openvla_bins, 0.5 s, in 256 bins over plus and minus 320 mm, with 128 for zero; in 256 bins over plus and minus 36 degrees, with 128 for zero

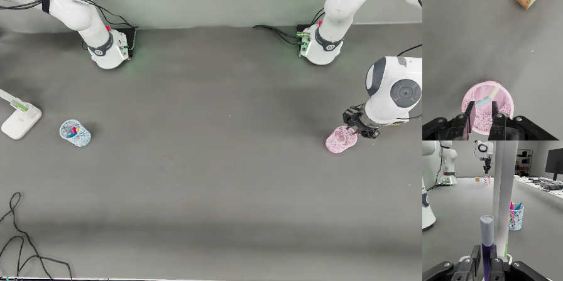R -929 -224 1064, 95 28 15, -21 91 -36, 15. L 537 -41 961, 16 21 96, 70 66 -26, 23. Camera 1057, -4 -34 -94

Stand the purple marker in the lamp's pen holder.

128 128 128 128 128 128 1 128 128 128 128 128 128 69
